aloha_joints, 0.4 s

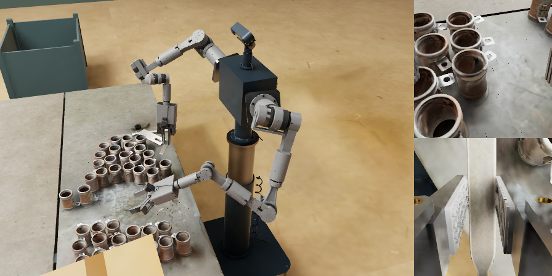R joints -36 75 46 -119 60 106 32, 361 -126 129, 11 17 -98, 85 -53 0, 19. L joints 71 90 -78 -113 -5 61 -20, 608 309 176, 83 -30 -47, -34 -94 1, 81. Torso joints 232. Base. Camera 711 1473 1260, -28 -78 -56, -94 33 0
[1.239, 1.564, -1.356, -1.964, -0.080, 1.062, -0.357, 1.00, -0.630, 1.304, 0.811, -2.077, 1.050, 1.843, 0.563, 0.24, 0.232, 0.000, 0.000, 0.000]

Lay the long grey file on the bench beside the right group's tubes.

[1.239, 1.564, -1.356, -1.964, -0.080, 1.062, -0.357, 1.00, -0.643, 1.117, 0.565, -2.084, 1.022, 1.527, 0.556, 0.00, 0.232, 0.000, 0.000, -0.003]
